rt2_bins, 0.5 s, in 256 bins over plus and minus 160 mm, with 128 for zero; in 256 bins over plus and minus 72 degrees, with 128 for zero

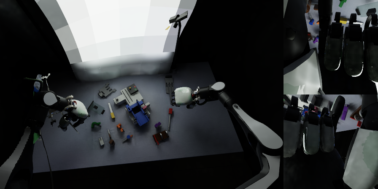R 455 -266 114, -56 10 -82, -32 -94 11, 34, tips 51 103 65, 57 47 72, 21 75 0, 32 74 -16, 44 72 -32. L 375 334 196, -75 18 -64, 43 -60 -67, 33, tips 37 -102 68, 39 -47 75, 15 -76 5, 30 -74 -7, 46 -73 -20. Camera 135 9 953, 45 -5 -89, -11 -99 0

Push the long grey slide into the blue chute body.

0 177 154 83 127 84 154 183 128 127 128 128 129 128 128 128 128 128 128 128 128 128 128 128 128 128 128 128 128 153 128 128 128 128 128 128 128 128 128 128 128 128 128 128 128
